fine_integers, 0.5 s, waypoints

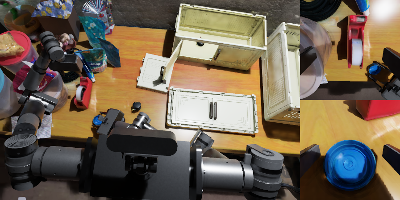R 275 282 27, 29 76 -59, 93 -36 0, 79. L 457 408 208, -1 -1 -100, -1 -100 1, 80. Camera -45 -16 1236, 35 1 -93, 7 -100 2
27481,28190,2700,-19916,-13681,-10127,7904,45670,40835,20796,31303,-83,-98,8000

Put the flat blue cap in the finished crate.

27368,28169,1513,-19905,-13737,-10086,7880,45672,40835,20806,31299,-77,-92,8000
